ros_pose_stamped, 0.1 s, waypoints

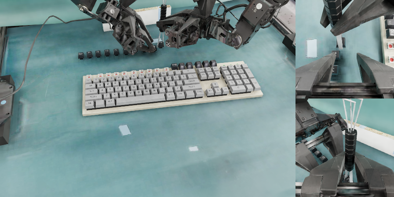R 149 -13 107, 76 64 -12, 64 -77 -3, 11. L 138 18 41, -6 -73 -68, -100 8 1, 32. Camera -447 179 487, 65 -17 -74, -24 -97 1
right_pose: {position: {x: 0.1489, y: -0.0133, z: 0.1066}, orientation: {x: -0.707, y: -0.245, z: -0.620, w: 0.237}}
right_gripper: {position: 0.0108}
left_pose: {position: {x: 0.1383, y: 0.0180, z: 0.0415}, orientation: {x: 0.624, y: -0.671, z: 0.269, w: 0.297}}
left_gripper: {position: 0.0316}

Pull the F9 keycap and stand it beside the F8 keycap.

right_pose: {position: {x: 0.1588, y: -0.0210, z: 0.0970}, orientation: {x: -0.712, y: -0.246, z: -0.617, w: 0.228}}
right_gripper: {position: 0.0000}
left_pose: {position: {x: 0.1549, y: 0.0043, z: 0.0474}, orientation: {x: 0.622, y: -0.666, z: 0.281, w: 0.303}}
left_gripper: {position: 0.0324}
